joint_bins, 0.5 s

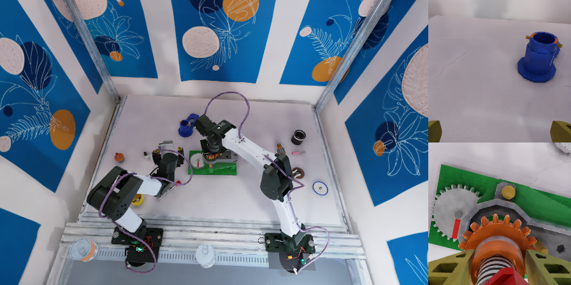R joints 46 124 117 -67 9 30, 353 27 132, 29 10 -95, 28 -96 -1, 35. L joints -27 90 23 44 -34 -14, 367 226 92, 93 15 -34, 16 -99 -1, 81. Camera -165 18 991, 55 0 -84, 4 -100 3

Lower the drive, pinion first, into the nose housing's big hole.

127 128 116 139 126 127 56 128 128 128 128 128 128 223
